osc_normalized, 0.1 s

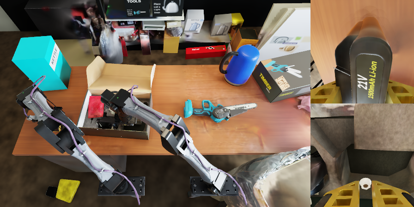R 279 191 93, 6 4 -100, -8 -100 -5, 9. L 270 528 92, -10 -1 -99, 99 -7 -10, 34. Camera -83 35 923, 49 2 -87, 0 -100 -2

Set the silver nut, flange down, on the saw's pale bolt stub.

[-0.001, 0.002, 0.045, 0.012, -0.012, 0.001, 0.88, 0.002, 0.000, 0.016, 0.000, 0.000, 0.000, 0.38]
